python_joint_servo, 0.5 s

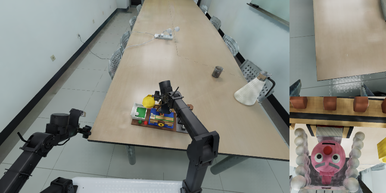R joints 17 106 99 -39 18 -162, 502 -206 205, 70 -10 -71, 14 99 0, 72. L joints -9 54 56 -48 2 4, 269 251 203, 66 -15 -73, -24 -97 -2, 68. Camera -64 -69 820, 67 0 -74, 2 -100 2
right.servo_j([0.301, 1.856, 1.728, -0.685, 0.321, -2.833])
right.gripper.move(0.072)
left.servo_j([-0.162, 0.941, 0.985, -0.841, 0.038, 0.075])
left.gripper.move(0.068)

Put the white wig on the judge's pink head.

right.servo_j([0.301, 1.854, 1.705, -0.659, 0.321, -2.836])
right.gripper.move(0.031)
